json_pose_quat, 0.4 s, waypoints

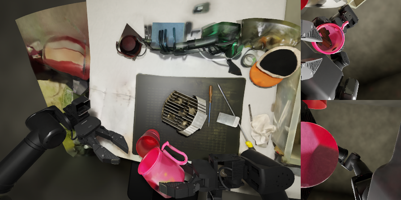R 203 74 284, -16 98 13, -7 -14 99, 96. L 251 189 295, -32 -92 22, -52 36 77, 36. Camera 453 75 713, -5 11 -99, 15 -98 -12
{"right": {"position": [0.203, 0.074, 0.284], "rotation": [0.027, 0.084, -0.655, -0.750], "gripper": 0.096}, "left": {"position": [0.251, 0.189, 0.295], "rotation": [0.771, 0.549, -0.297, 0.128], "gripper": 0.036}}

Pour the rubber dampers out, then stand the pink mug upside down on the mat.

{"right": {"position": [0.171, 0.052, 0.244], "rotation": [0.121, 0.082, -0.660, -0.737], "gripper": 0.055}, "left": {"position": [0.199, 0.201, 0.201], "rotation": [0.765, 0.614, -0.194, -0.021]}}
